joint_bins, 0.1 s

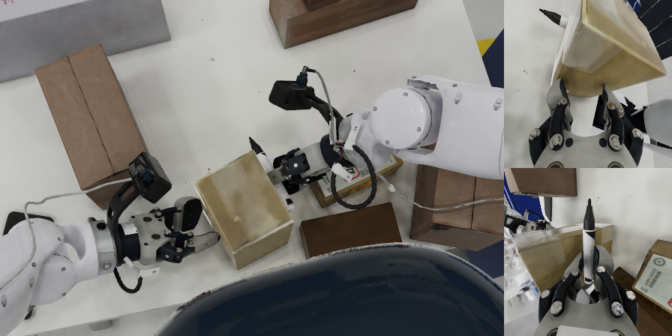R joints 4 -50 -31 -80 51 -8 32, 428 -82 105, 4 73 -69, 14 -68 -72, 16. L joints 3 -56 37 -73 3 -42 15, 386 38 101, 1 -93 -37, -82 -22 52, 56. Camera 189 22 1045, 27 -8 -96, -27 -96 0

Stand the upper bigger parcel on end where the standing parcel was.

128 128 128 128 128 128 128 0 128 128 128 128 128 128 128 124
